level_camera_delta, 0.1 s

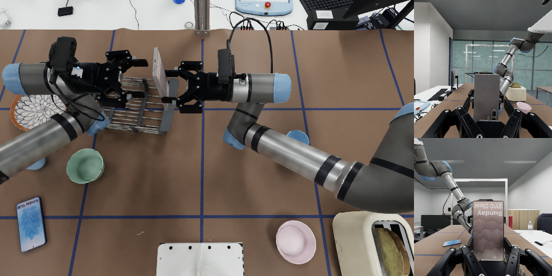R -109 505 328, -100 0 0, 0 0 100, 77. L -145 470 328, 100 0 0, 0 0 -100, 88. Camera 791, 1 94 35, 100 -1 0

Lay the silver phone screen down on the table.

R500500500500500500490 L529498499500500500500
